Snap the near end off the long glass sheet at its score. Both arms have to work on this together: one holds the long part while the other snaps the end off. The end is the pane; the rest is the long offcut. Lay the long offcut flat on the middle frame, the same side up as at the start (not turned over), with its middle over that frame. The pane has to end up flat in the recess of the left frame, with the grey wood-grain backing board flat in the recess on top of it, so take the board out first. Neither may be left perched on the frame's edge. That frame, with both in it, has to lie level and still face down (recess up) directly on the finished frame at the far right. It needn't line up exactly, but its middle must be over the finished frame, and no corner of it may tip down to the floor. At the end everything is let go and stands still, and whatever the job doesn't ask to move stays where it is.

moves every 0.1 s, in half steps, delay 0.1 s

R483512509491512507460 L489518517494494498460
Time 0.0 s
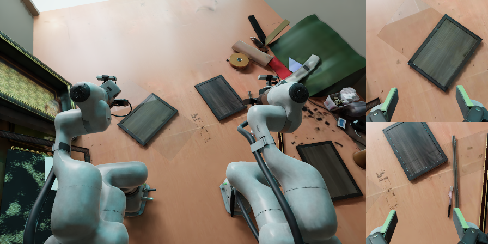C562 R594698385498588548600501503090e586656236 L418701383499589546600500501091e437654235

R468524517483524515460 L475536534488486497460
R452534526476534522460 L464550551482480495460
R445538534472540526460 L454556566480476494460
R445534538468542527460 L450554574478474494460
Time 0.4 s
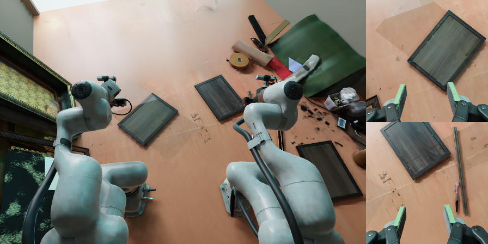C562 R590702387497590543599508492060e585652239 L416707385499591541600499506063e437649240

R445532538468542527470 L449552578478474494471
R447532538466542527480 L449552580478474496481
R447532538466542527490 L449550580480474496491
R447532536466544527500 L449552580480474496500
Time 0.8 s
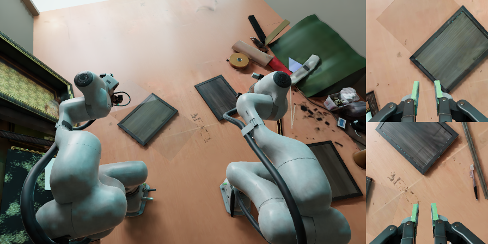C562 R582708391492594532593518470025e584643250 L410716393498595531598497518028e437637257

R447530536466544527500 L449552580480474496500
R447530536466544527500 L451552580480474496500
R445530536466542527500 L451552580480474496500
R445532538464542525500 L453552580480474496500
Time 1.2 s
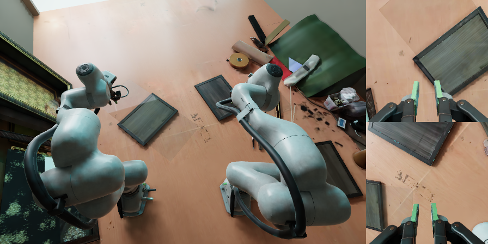C562 R574714396484597520582524447024e583635263 L403724401498598520595496530028e434630276

R443532537464544525500 L453554578480474494500
R443534537462544523500 L456558571485474491500
R441534535462544521500 L457560561487474485500
R441536535460544519500 L462556547496474480500
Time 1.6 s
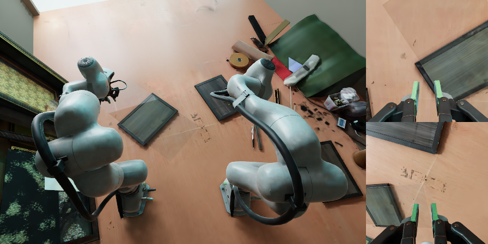C562 R566721400476597509565523428024e582631276 L397734410499599511591496541028e431628295

R439536535458542517500 L465552535500474478500
R439538535457542514500 L470544526508478479500
R439538535457542514500 L472540518512482479500
R439540535455542512500 L477534510516484477500
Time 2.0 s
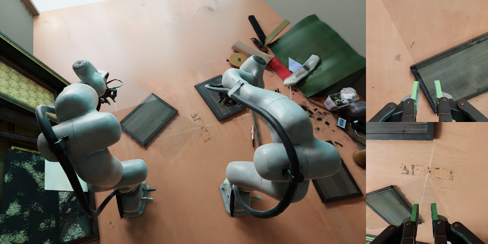C562 R557728404471596498547512412024e582628291 L393743414509599510584487552028e427629306

R439540533453540510500 L480534502518484477500
R439540533451540506500 L484534495520484480500
R439540533451538504500 L487534489520486480500
R439540533451536504500 L489532483520486482500
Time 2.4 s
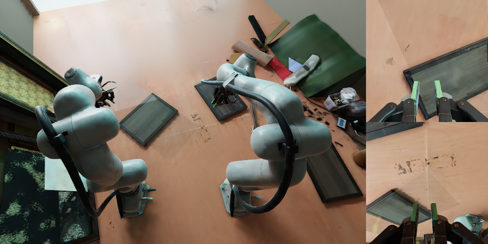C562 R550735407466593484528494404024e582628306 L391748414520596519577473558028e425629309

R437540531450536502500 L490530481522486482500
R439540531448534500500 L490528479522488482500
R437540531446532499500 L490526479522488482500
R437540531446530497500 L490526477522488482500
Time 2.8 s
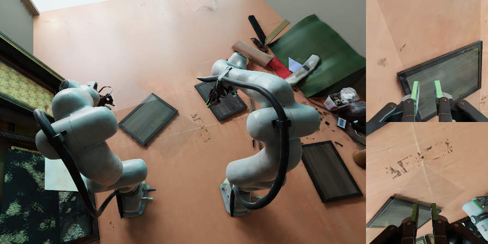C562 R541744410463587468508469405024e582633325 L390754412531590531567457560028e424629310

R437542529446530495500 L490526477522486482500
R437542529446530495500 L490530477521486484500
R437540529446530495500 L492530477521488484500
R437540531446528495500 L494534477522488482500
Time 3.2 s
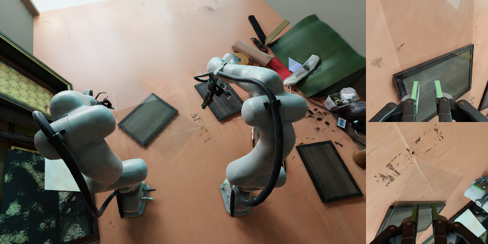C562 R535751412461580455495449414024e582640339 L389758409536584541559445560028e422630311

R437540531446528493500 L496536480522488480500
R437542531446528493500 L498550480524488478500
R437546531444528493500 L498562480524488476500
R444552527450526494500 L499578488520490480500
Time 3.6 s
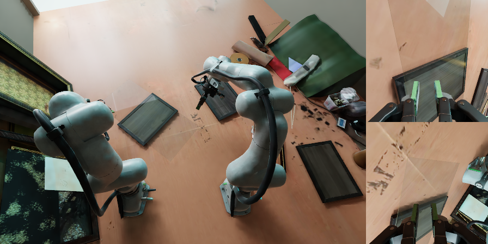C562 R527759414456569442481430431024e581650353 L389765406541575552548434557028e419631315

R452556526456522496500 L500588496515494485500
R458556523462518497500 L502590504511496489500
R466540519470514497500 L499572512509498493500
R473538516480510498500 L495542516508500497500
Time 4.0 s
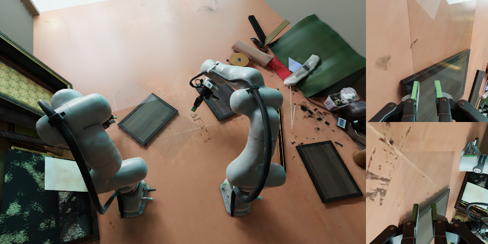C562 R521769416451557434472418449024e580663364 L390778403544568558540427555028e415636325

R479534512486506499500 L493516517506500499500
R481530508490504499500 L493498517506500499500
R483526507492504499500 L495490518506500499500
R485522509494504501500 L495488516506500499500
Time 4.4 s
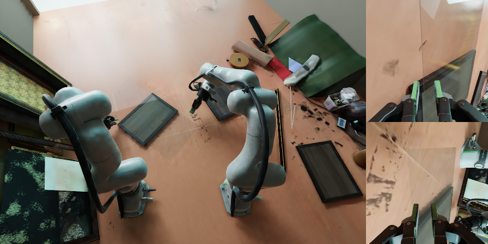C562 R519776416450554432470416455024e579670368 L390783403545568558540426555028e413639331

R487518509494504499500 L497490512506500499500
R487516511496504500500 L497490512506500499500
R487514511 L499490510506500499500
R485514511 L499490510506500499500
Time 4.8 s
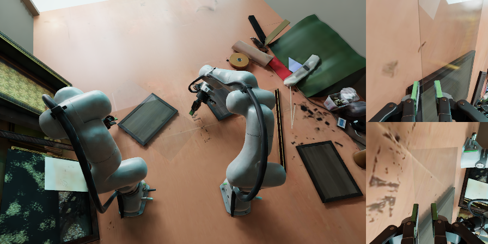C562 R518780415450552431470415457024e579673370 L389783404545568559540426554028e413639331

R485514513496504500500 L499490510506500499500
R487512513 L499490510506500499500
R489508513 L497490510506500499500
R489502513 L497492510
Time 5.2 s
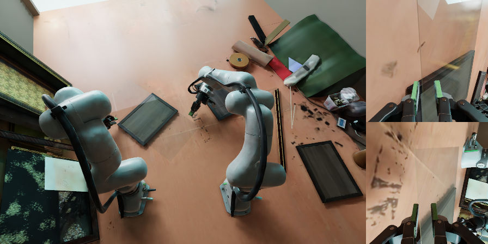C562 R518782415450552430470414458024e579674371 L390783404545567559540426554028e412639331

R491498513 L497494508
R491496513 L499496506
R491496513 L500496504
R489496511 L500498504
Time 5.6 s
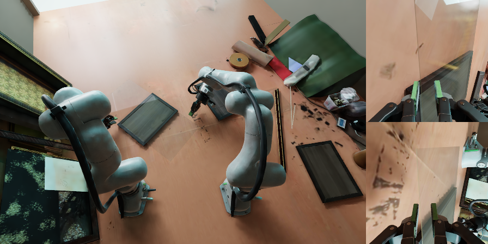C562 R518783415450552431470414458024e579675371 L389782404545566560540425553028e412639331

R491496507 L500498504
R494496505
R494498505
R496498506
R496498506
R496496506
R494496505
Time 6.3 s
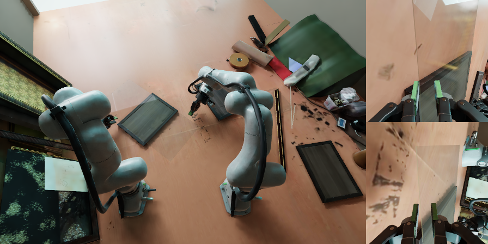C562 R517783416449552431469414458024e578675371 L389782405545566560540425552028e412639331

R496496504
R496496504
R498498502
R498498502
R498498502
R498496502
R496496502
R498496502
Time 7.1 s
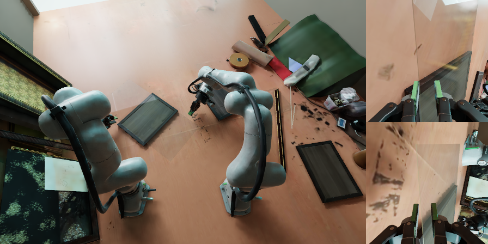C562 R517783417449552431469414459024e578676371 L389782405545566560540425552028e412639331

R498496500
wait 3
R494510496 L502512502
R493524491 L502526502
R489536487 L504538504
R487544487 L503544506
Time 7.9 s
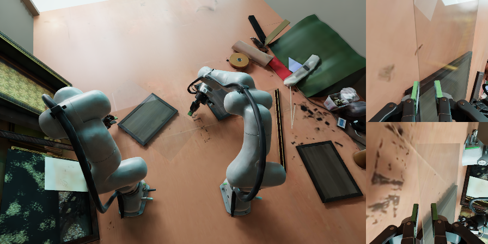C562 R516784416449551431469414459024e577676371 L390783405545566561540425552028e412640332

R487538489 L505538508
R487528491 L505528510
R487518491506502502500 L507516513
R487510489506502502500 L507508515
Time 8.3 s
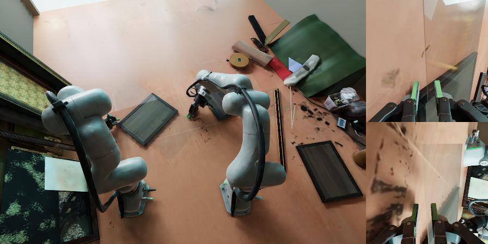C562 R514789413449550430469413461024e576679372 L391788406545566560540425552028e410643336

R485506483506502501500 L509502517
R488506477506500501500 L511500515
R490506477506500501500 L509500511
R492506475506500501500 L509502511
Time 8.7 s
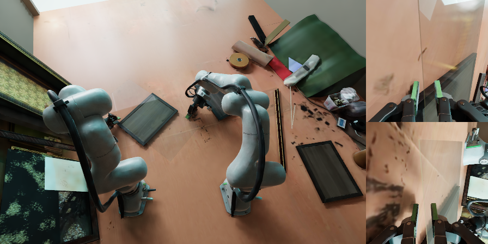C562 R512789412449549430469413462024e575679372 L392789409545565561539424552028e410643338

R492506475508500501500 L509502511
R492506475508500501500 L509504511
R496506480508500501500 L506506504
R499508484508500501500 L502508500
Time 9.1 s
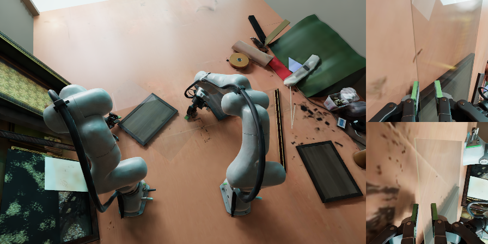C562 R511789411448549430469413462024e575678372 L393788410546564561539423551028e411643338

R501510486506500501494 L498508496496500502494
R503510488506500501494 L498508496496500502494
R503510488506500501477 L498506496496500502473
R503506492506500501481 L498504498496500502478
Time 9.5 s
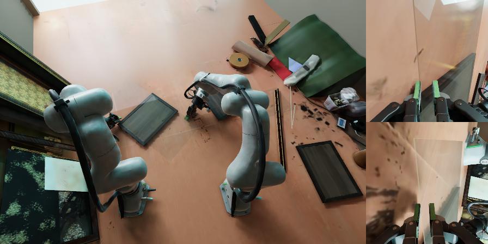C562 R510789410448550430468413462017e575677371 L393789410546564561539424551021e410644338

R503504492506500501485 L498502498498500502481
R503504492506500501489 L498500498498500502485
R503504492506500501489 L498500498498500502485
R503504492506500501489 L498500498498500502485
R503504492506500501490
R503504492506500501490
R503504492506500501490
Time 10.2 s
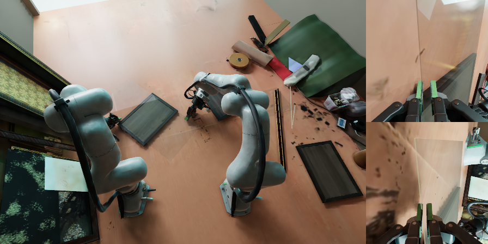C562 R510790410448550430469413461011e575677371 L393790410546565561539424552016e410644339

R503504492
R503504492
R503504492
R502504494
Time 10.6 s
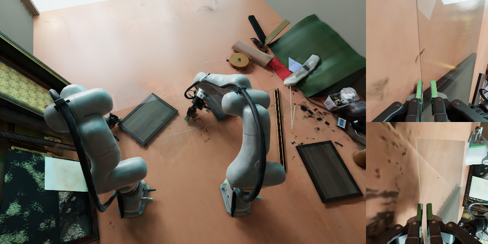C562 R511790410448551432468414459011e575675371 L393790410546565561539424551016e410644339

R502504496
R502504498
R502504498
R502504498
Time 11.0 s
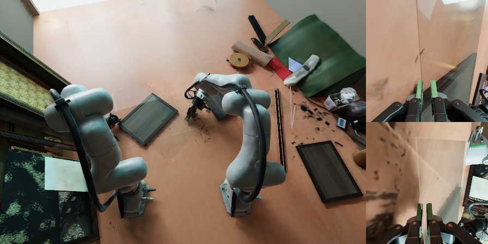C562 R511790409448552432468414459011e575675370 L393790410546565561540424551016e411644339

R502504498
R502500498503498506490
R502496498509498511490
R502494498513498517490
R502490498512498519490
R504488498514498519490
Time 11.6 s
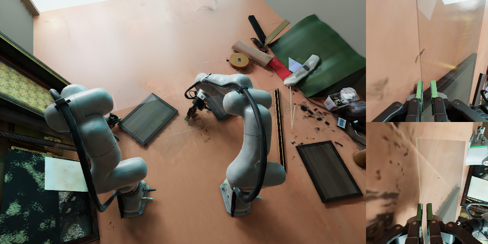C562 R510789409445552434473415456011e576674370 L393790410546565561540424552016e411644339

R504484498514498519490
R504482498514498521490
R504478498514498521490
R510476499511498517490
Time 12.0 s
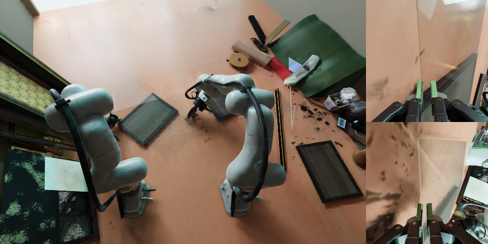C562 R511789409441551438481416449011e578671369 L393790410545565560540424552016e411644339

R514474497507498513490
R518470500503498508490
R522468500503498506490
R522468502501498506490
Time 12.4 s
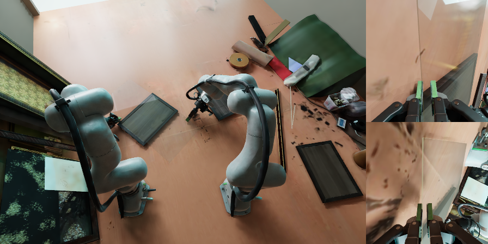C562 R512789408439551439483417448011e580669368 L393790410545566560540425552016e411644339

R524468502501498506490
R524450504496498500490
R526432504490498495490
R526410504485496491490
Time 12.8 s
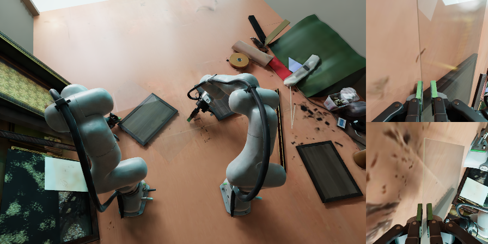C562 R514787407439551439483417448011e581667367 L393790410545566560539425553016e411644339

R528394502481496486490
R528374502481496482490
R526360500484496481491
R522346498490496479492
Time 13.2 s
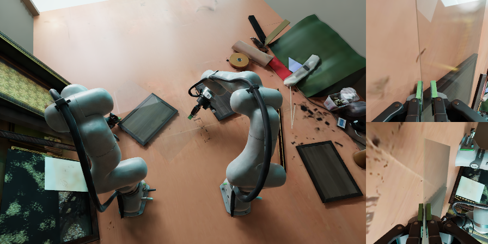C562 R515776406441549436478414454007e581662363 L393790410545566560539425553016e411644339

R519336494494496479494
R513328489496496480494
R510328481496496480495
R511372483495496484496
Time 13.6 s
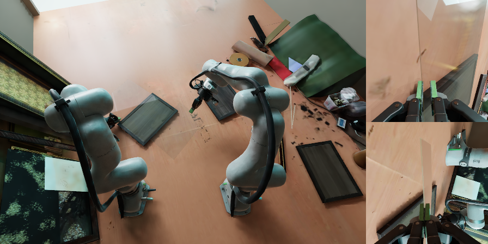C562 R516755406445552435472415455003e581652355 L393790410545566560539425553015e411644338

R511418485495496488497
R513454487493496493497
R511472489490496497497
R509476493490498497497
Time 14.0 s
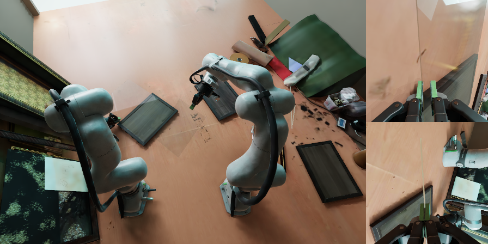C562 R517745405448557436467418454003e580646349 L393790410545566560540425553015e411644338

R506472497490498499497
R504470500492496499497
R502468500492496499497
R502468500492496499497
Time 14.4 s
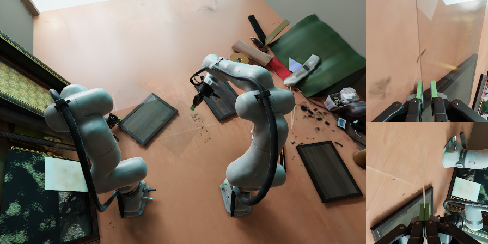C562 R517746404448556435467417454003e580646349 L393790410545566560540425553015e411644338

R502468500492496499497
R502468502492496499497
R502468502492496499497
R502468502492496499497
R502468500492496499497
R502468500492496499497
R502474500494498499497
R502478500494498499497
R502480498494498499497
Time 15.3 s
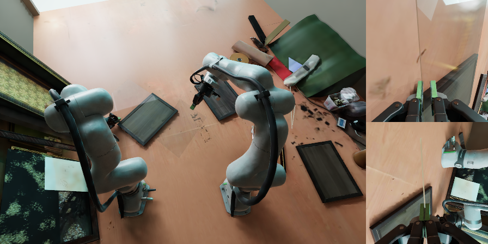C562 R517744404449556435467417455003e580646349 L393790410545566560540425552015e411644338

R502480496494496499497
R500480496494496499497
R500480496494496499497
R502480498494496499497
R502480498494498499497
R502480498494498499497
R502480496494496499497
R502480496494496499497
R502480496494496499497
R511452461505490492497 L502468502
R522422426517482485497 L502436504
R529398394528478480497 L501406506
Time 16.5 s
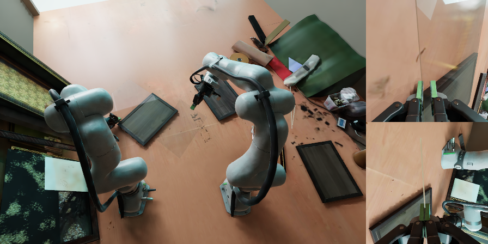C562 R518743403451557434467418454003e579645346 L393789410546566560540425552015e411643338

R533382368536476477497 L501380508
R527410390528484482497 L498396506500494500490
R532420386529482484497 L499386510500490502488
R536430387531480485497 L501378512498490504489
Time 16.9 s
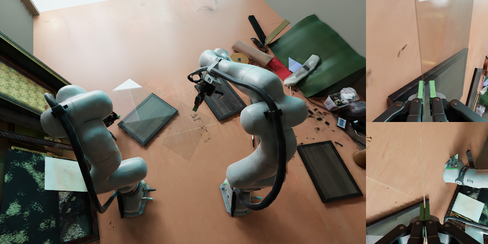C562 R521728390465571439466429438003e578634326 L395779410548565558541424551011e414638330

R537442393533476485497 L503372516496490506490
R533446398533472489497 L504366520498490506490
R529458414531474493497 L504378520498490506491
R526466424529472494497 L506382521498490506492
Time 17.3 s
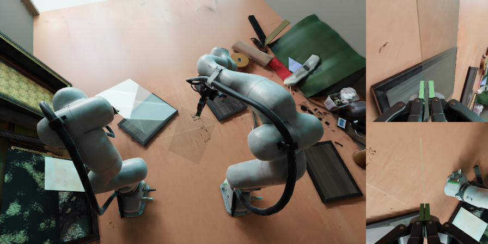C562 R524718376477581447469442425003e579628305 L396765413548567556543426552008e419633320

R528472430526470496497 L508384523495490508493
R525478440524470496497 L506392523495488508494
R523480446524470498497 L510388529493488509494
R520480450522470498497 L513386533491488513494
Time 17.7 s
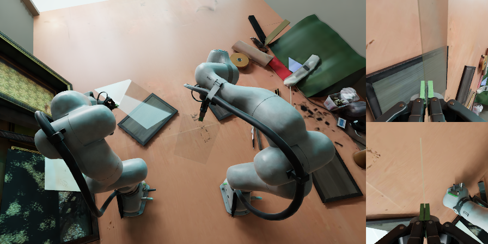C562 R527712366487589456480454414003e581628288 L399751416546572553545430556006e424629308

R520480450522470498497 L515382539489490515495
R517484461518476498497 L511398537493490511495
R517484461518476498497 L508396543495490512495
R519482459518474498497 L506394545493488511496
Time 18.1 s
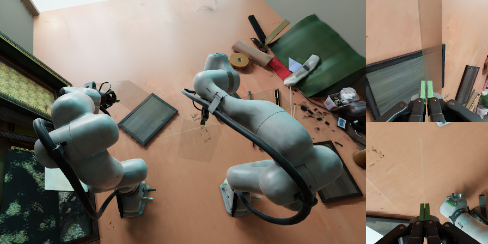C562 R529710360492592462489461408003e583630278 L403741418541578547549437561005e427628302

R520480455520470498497 L508386551491488515496
R517484463516474497497 L504396547495488512496
R519484461518474498497 L504390545495490510496
R519484463518472498497 L503384540495490508496
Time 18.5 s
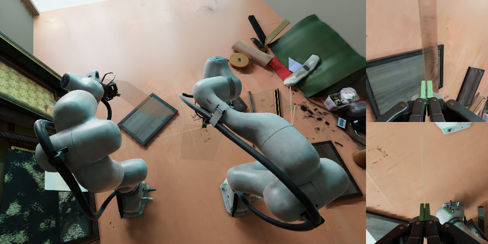C562 R530707355497595469500469405003e586633269 L406732422535584541553446565004e429628298

R519482461518470498497 L503374538493492507496
R517486467514474497497 L501386534496492506497
R516490475512472497497 L507384533496492506498
R513492483510468499497 L515384533494492505498
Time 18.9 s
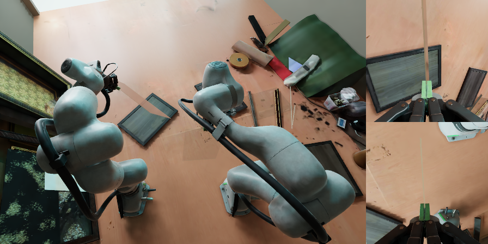C562 R531704349500597476512477403003e589636261 L408721426530588536556453568003e431628297

R513494487508466499497 L525372538494492505498
R511496493506472499497 L521384538498492502498
R508496495504470498497 L539392539502494498498
R508496497504468498497 L557404539504496498498
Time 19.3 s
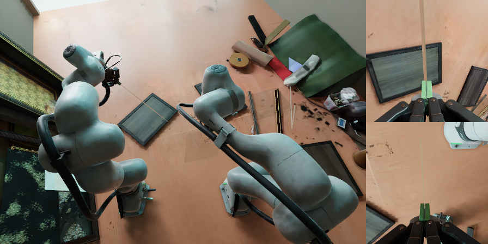C562 R532704347503598480525480405003e591638258 L411712428526592530559461570003e432628297

R508496497504464498497 L575410538504498498498
R508496499504470498497 L563418535504496496498
R508496501504470500497 L571424534506496495498
R508494501504468500497 L575432534506498495498
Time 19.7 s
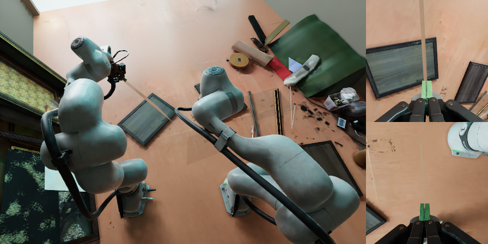C562 R532704346506598482538481409003e593638258 L421708430525593528562463569003e433628297

R508494503504464500497 L587436535508500495498
R506496502504470500497 L574438532508498495498
R506496502504470500497 L577436535509498493498
R506496504504468500497 L581436537511498493498
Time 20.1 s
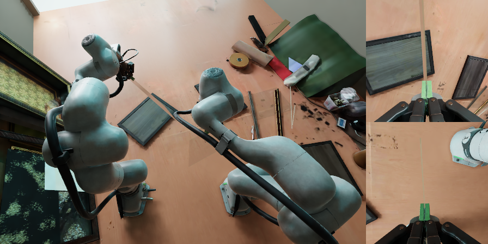C562 R533703345508598484551482416003e595639257 L432707431526593526565463567003e434628297

R505496506504464500497 L591436542511498493498
R505498506504470500497 L577436541511496493498
R503498508504470500497 L581438545511498493498
R503498508504468500497 L582438547511498493498
